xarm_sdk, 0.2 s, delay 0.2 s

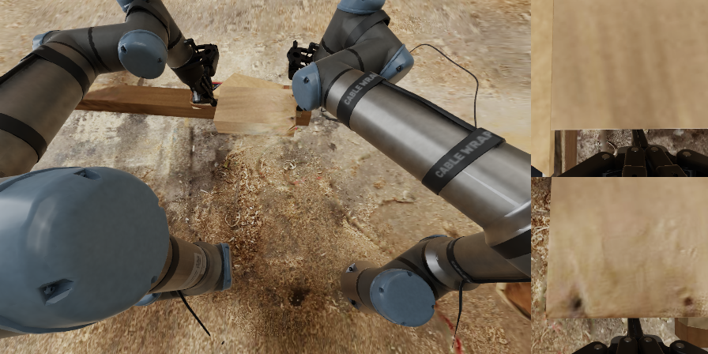R 524 -71 236, 0 25 -97, 100 -3 -1, 0. L 531 216 237, -1 -25 -97, -100 2 0, 0. Camera 69 2 769, 36 4 -93, 6 -100 -2
right.set_servo_cartesian([523.7, -70.6, 236.5, -179.4, -14.4, 88.3])
right.set_gripper_position(3)
left.set_servo_cartesian([531.2, 215.6, 236.8, 179.9, -14.6, -91.1])
left.set_gripper_position(0)

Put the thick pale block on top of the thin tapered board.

right.set_servo_cartesian([554.3, -54.3, 245.7, -179.9, -14.9, 87.9])
right.set_gripper_position(0)
left.set_servo_cartesian([562.7, 222.9, 244.5, 179.9, -15.1, -91.2])
